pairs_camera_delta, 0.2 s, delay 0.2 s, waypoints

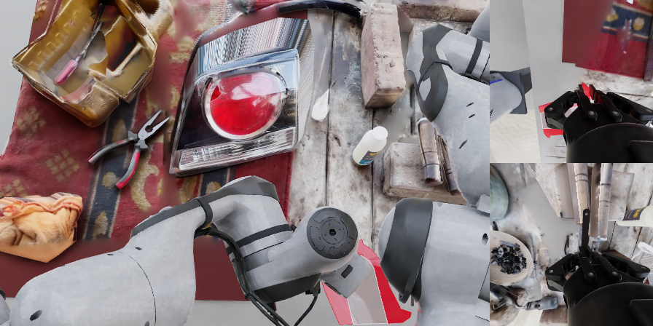R 430 -121 1140, 0 37 93, -100 -3 1, 14. L 116 188 1018, 1 28 96, -4 -96 28, 23. Camera 1148, 0 -32 -95

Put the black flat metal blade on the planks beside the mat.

R: position x=+0 y=-20 z=-63 rotation rx=-0.2 ry=+0.1 rz=+0.2 grip=-14 | L: position x=+0 y=+0 z=+0 grip=-23
